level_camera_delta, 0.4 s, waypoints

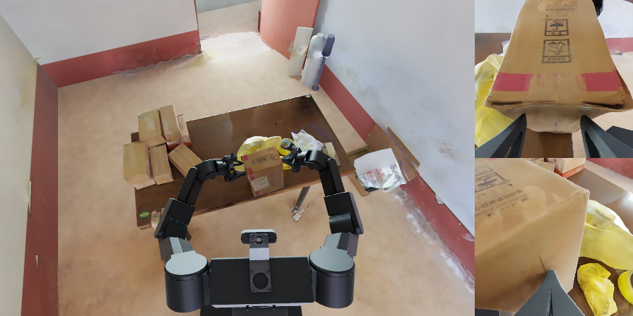R 191 1060 663, -76 56 32, 39 0 92, 0. L 4 1055 616, 86 43 26, 29 1 -96, 54. Camera 1291, -2 84 54, 100 2 0

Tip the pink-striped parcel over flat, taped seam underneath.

R438478480501500502500 L458515487500503499501
